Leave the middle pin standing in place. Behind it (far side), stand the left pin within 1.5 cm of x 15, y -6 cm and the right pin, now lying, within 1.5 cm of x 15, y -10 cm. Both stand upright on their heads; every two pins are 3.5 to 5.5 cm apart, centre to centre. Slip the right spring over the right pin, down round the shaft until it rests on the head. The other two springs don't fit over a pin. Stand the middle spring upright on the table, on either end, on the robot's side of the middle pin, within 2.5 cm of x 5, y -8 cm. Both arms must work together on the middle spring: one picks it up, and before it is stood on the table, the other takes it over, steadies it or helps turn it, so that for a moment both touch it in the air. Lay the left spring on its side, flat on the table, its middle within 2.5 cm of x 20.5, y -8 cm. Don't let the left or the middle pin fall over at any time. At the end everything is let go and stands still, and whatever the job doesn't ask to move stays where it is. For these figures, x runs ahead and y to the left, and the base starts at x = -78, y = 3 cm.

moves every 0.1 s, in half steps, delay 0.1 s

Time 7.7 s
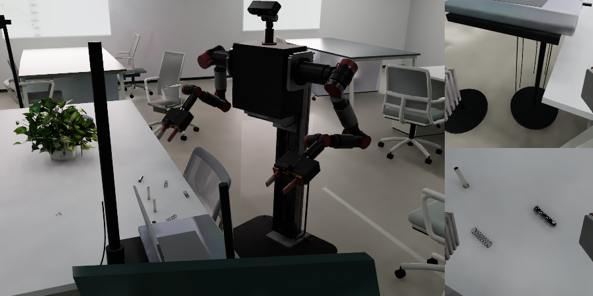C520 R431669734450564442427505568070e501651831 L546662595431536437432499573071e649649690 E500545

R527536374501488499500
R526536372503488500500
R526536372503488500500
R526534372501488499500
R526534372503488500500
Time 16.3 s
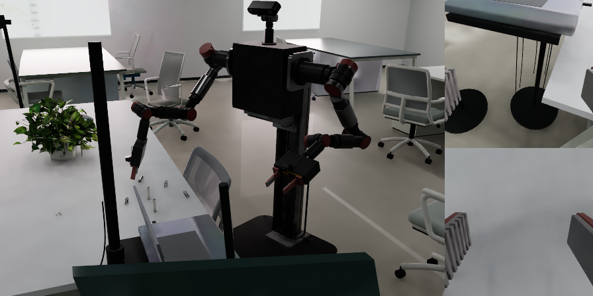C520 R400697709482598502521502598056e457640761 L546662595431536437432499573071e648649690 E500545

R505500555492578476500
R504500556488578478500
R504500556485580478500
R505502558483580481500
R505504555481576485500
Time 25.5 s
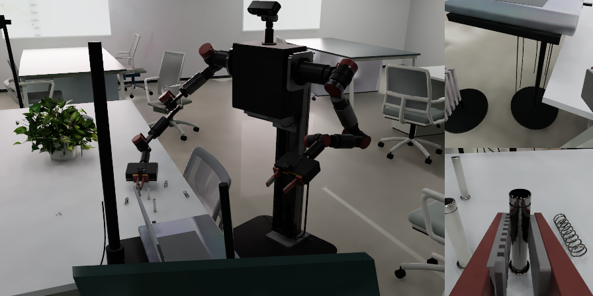C520 R408705684505521402400500495010e436643802 L546662595432536436432499573071e649649690 E500545

R500512500e521514484
R501508499e520514488
R503506500500500500516
R500504500500500500516
R500502500500500500509
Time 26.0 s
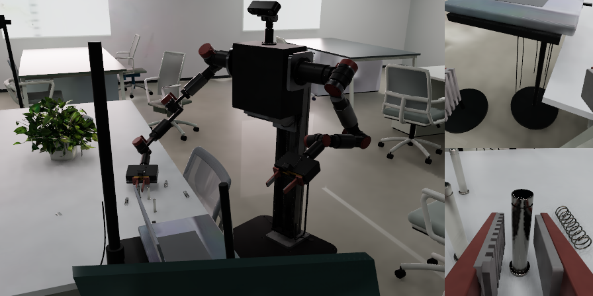C520 R408707684504521402400501496025e439645800 L546662595432536436432499573071e649649690 E500545

hold
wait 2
R500494508
R499488518
R499480535503504500530
R502472547507508501530
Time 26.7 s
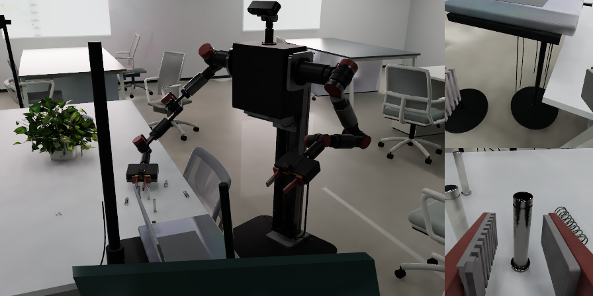C520 R409703687503521402400501497035e437643807 L546662595432536436432499573071e649649690 E500545

R512474554520522500521
R524478553527534498509
R532476559531538499500e439424572
R513486538527520498500
R535492545541524486500e475466523
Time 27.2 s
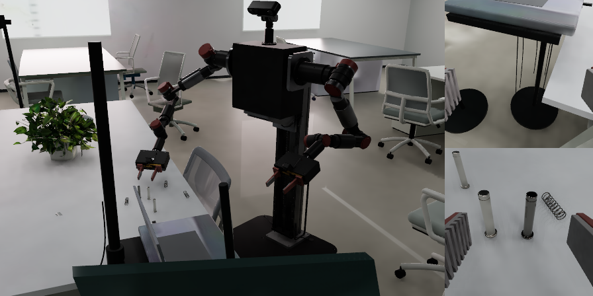C520 R413696697482536409402498519055e428633825 L546662595431536437432499573071e648649690 E500545

R545496554565516479500e459454502
R559502554577500474500
R562504543583482477500e445458419
R545508534580474483500
R540500522576476487500
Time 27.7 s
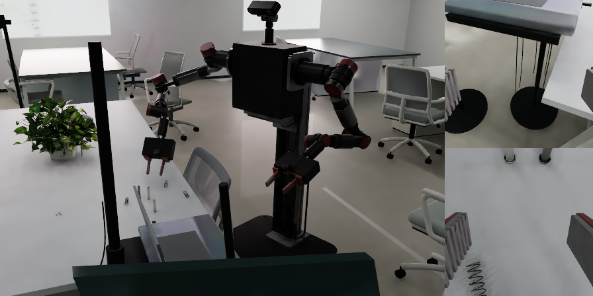C520 R424697710494590458401500514055e420623809 L546662595431536437432499573071e648649690 E500545

R539496518573474493500
R537500516565476496500e518498351
R534500513557480499500e534504366
R529502511547484500500
R523500508538486501500
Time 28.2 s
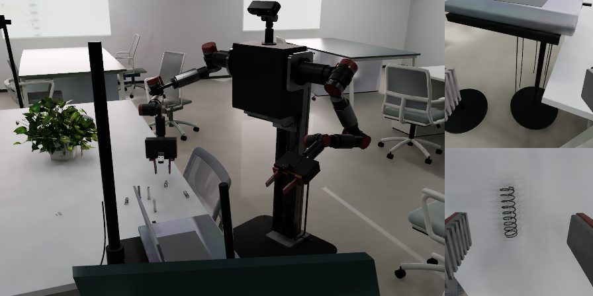C520 R432697714500600506400500496055e421622780 L546662595431536437432499573071e648649690 E500545

R513512507526490502500
R510526504516494501500
R506524503506498500500e531530488
R503520500e524532501
R501512501
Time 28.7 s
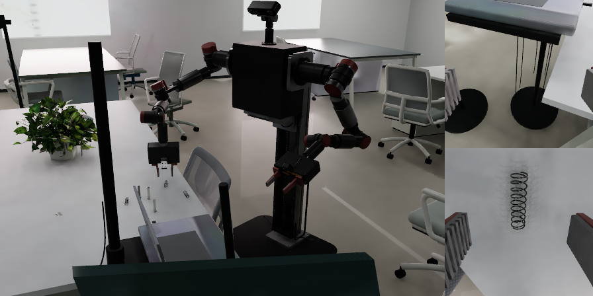C520 R434702715498598519400500491055e428624769 L546662595431536437432499573071e649649690 E500545

hold
hold
hold
R499510499500500500475
R499520499500502500475
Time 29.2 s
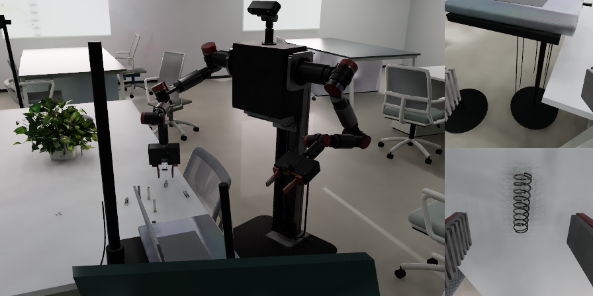C520 R434703715498598519400500492047e430627769 L546662595431536437432499573071e649649690 E500545

R499532496500502500484
R499542496500502500495e537534494
R500536497e540536496
R504528501
R500520500
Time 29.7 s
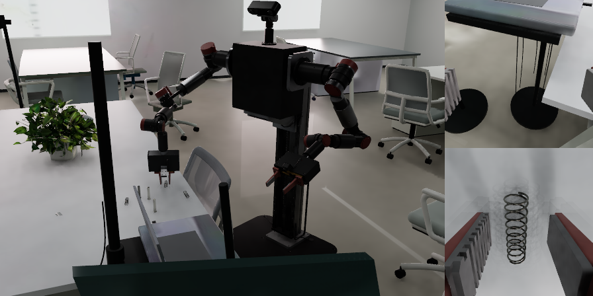C520 R433711714499598519400500493032e436632769 L546662595431536437432499573071e649649690 E500545

R500516500
R500508500500500500477e525520497
R501504501500500500477e528522497
R504504501501502499486
R500502500501500499495
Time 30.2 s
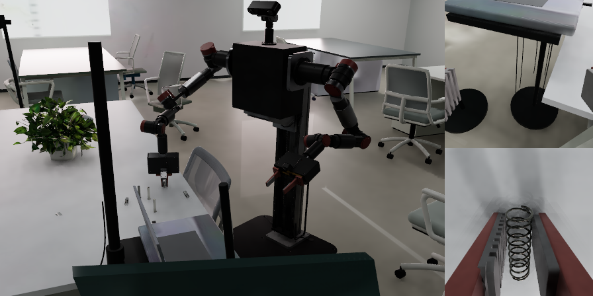C520 R433713714498598519400500493014e439635768 L546662595431536437432499573071e649649690 E500545

R500500500500500500495
R500500500500500500495
R500500500500500500504
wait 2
R500490500
R500478500
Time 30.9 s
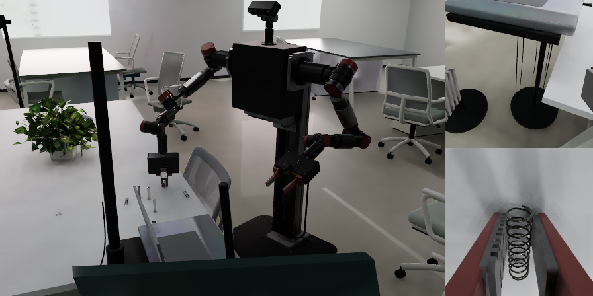C520 R433712714498598520400500493014e438635769 L546662595431536437432499573071e649649690 E500545

R499460499497502500500
R496444496492502500500e492504517
R487450488473508499500e490520554
R480464483458514498500
R470462479442520500500
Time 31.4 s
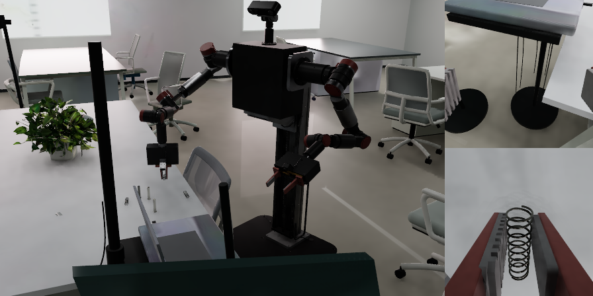C520 R430700710500600495400500500014e438638784 L546662595432536436432499573071e649649690 E500545

R464454474431524503500
R460450475424526507500
R461450474422526508500
R460450475424524513500
R460450472425524517500
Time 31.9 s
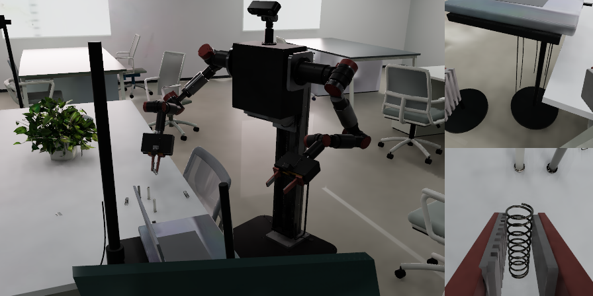C520 R420686701484571432403500523014e441645815 L546662595432536436432499573071e649649690 E500545

R464464465434510514500
R464476457439494514500
R489486456458482507500
R474500475477486500500e457480495
R467504477486486500500e497508472
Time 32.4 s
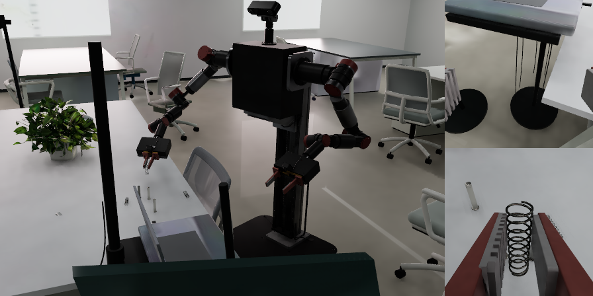C520 R413682692486537408401498514014e446646825 L546662595431536437432499573071e648649690 E500545

R474500472480486500500
R485496464476480496500
R491496458474474495500
R488508469482482496500
R494520480489490497500
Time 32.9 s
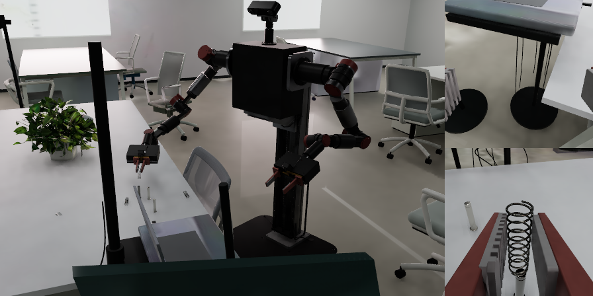C520 R408684685502523403400500498014e449650813 L546662595431536437432499573071e648649690 E500545

R498522490496496499500
R500516494
R501508499
hold
hold
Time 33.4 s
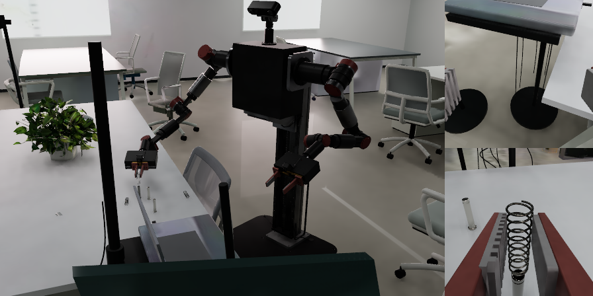C520 R408689684504521402400500496014e449651807 L546662595431536437432499573071e648649690 E500545

hold
R501504499
R500510497
R500506497
hold
hold
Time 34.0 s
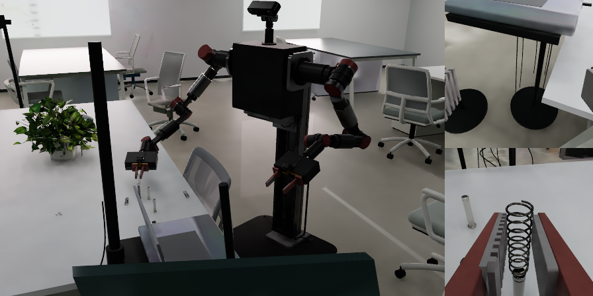C520 R408690684504521402400500496014e450651806 L546662595431536437432499573071e648649690 E500545

hold
R500504500
R500510500
R500510500
R499510499
R499510499
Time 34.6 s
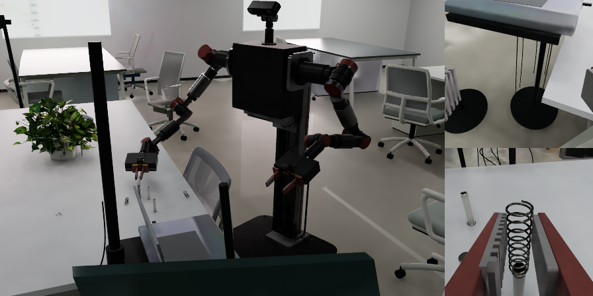C520 R408692683504521402400501496014e450651804 L546662595431536437432499573071e648649690 E500545

R500510500
R501510499
R500510500
R501506501
hold
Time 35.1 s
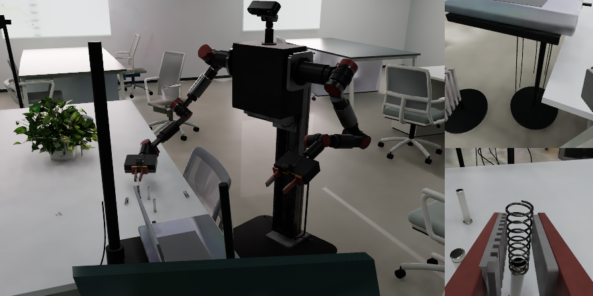C520 R407693683504520402400500496014e450651802 L546662595431536437432499573071e648649690 E500545

hold
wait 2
R500512500
R499522499
R500532500
R501536499
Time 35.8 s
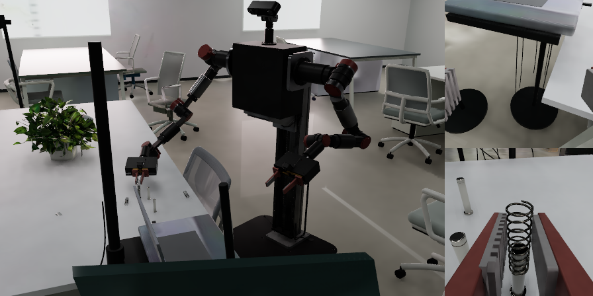C520 R408698684504521402400500496014e451651800 L546662595431536437432499573071e648649690 E500545

R501534499
R501528499
R501518499
R500510497
R499504499499500499516
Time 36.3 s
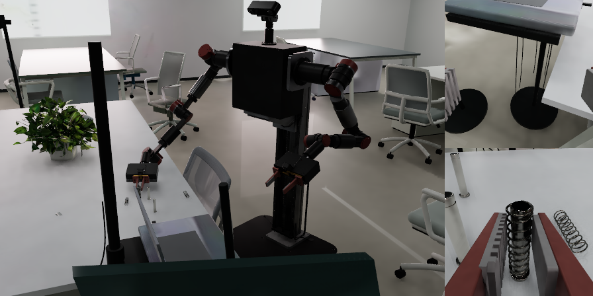C520 R408705684504521402400500496014e451651794 L546662595431536437432499573071e648649690 E500545

R500502500499500499516
R500500500500500500509
hold
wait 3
R500496508
R500490520
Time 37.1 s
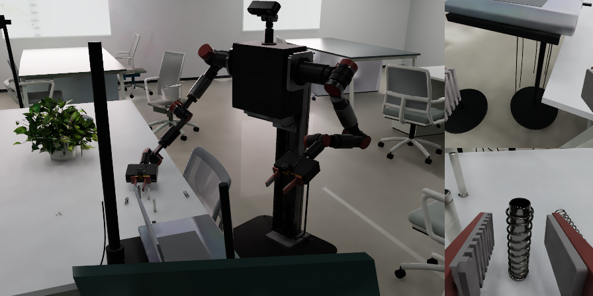C520 R408704683504520402400500496029e451651795 L546662595431536437432499573071e648649690 E500545

R498472528
R496456530
R499446521504502501527
R504442510509506503527
R513462498523518502518
